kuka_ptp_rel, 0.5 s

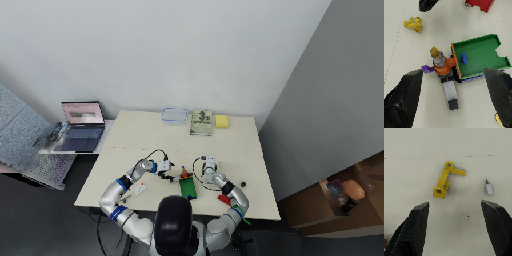R joints -57 -51 42 -6 108 35 -68, 384 -144 107, 70 -8 -70, -9 -100 2, 49. L joints -90 78 -77 -7 -62 17 -51, 299 66 193, 13 -75 -65, -99 -4 -16, 59. Camera -48 -63 1021, 62 3 -79, 2 -100 -2

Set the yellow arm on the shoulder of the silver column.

R: PTP_REL {A1 -5.27, A2 14.67, A3 -5.78, A4 18.36, A5 1.89, A6 2.59, A7 -10.89}
R: GRIP(47.3)
L: PTP_REL {A1 2.72, A2 8.97, A3 1.55, A4 -5.36, A5 -12.91, A6 2.50, A7 9.10}
L: GRIP(60.5)
